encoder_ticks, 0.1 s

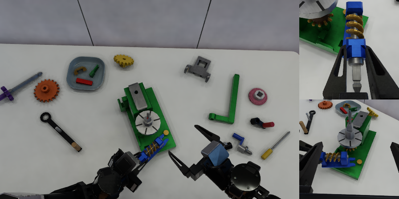R joints 50 71 -33 -27 -5 1, 235 -84 208, 69 68 -24, 71 -71 0, 96. L joints -65 93 -27 -37 21 -7, 210 33 84, 64 -61 -47, -69 -72 0, 26. Camera 71 4 894, 38 1 -93, 3 -100 0
2616,2856,1672,1745,1994,2054,96,1304,3109,1741,1622,2282,1973,26

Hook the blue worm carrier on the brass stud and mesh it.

2616,2856,1672,1745,1994,2054,97,1317,3115,1752,1605,2262,1979,0
